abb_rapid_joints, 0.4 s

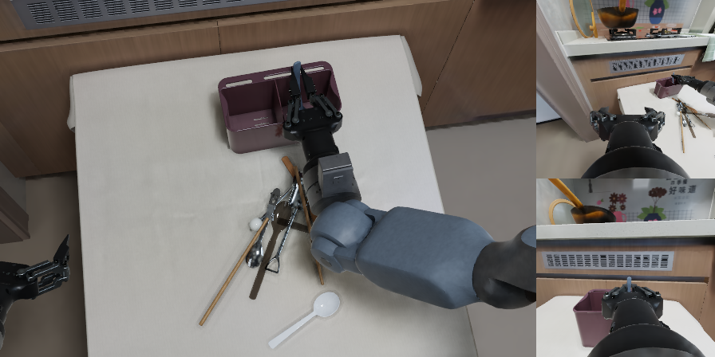R joints -23 80 -65 43 62 40 41, 654 -63 130, 99 8 -14, 8 -100 0, 12. L joints 85 -76 -54 -107 -1 25 36, 424 340 209, 79 -20 -57, -27 -96 -3, 103. Camera 106 60 1154, 34 -5 -94, -14 -99 0
T_ROB_R: MoveAbsJ [-22.5,79.5,-64.7,43.0,62.3,39.7,41.1], vmax, fine, tool0;
T_ROB_R: g_MoveTo 11.6;
T_ROB_L: MoveAbsJ [85.2,-76.3,-53.8,-107.0,-0.6,25.0,36.4], vmax, fine, tool0;
T_ROB_L: g_MoveTo 103.2;

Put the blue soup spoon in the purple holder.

T_ROB_R: MoveAbsJ [-22.5,79.7,-64.5,42.6,62.4,39.7,40.9], vmax, fine, tool0;
T_ROB_R: g_MoveTo 0.0;
T_ROB_L: g_MoveTo 99.2;
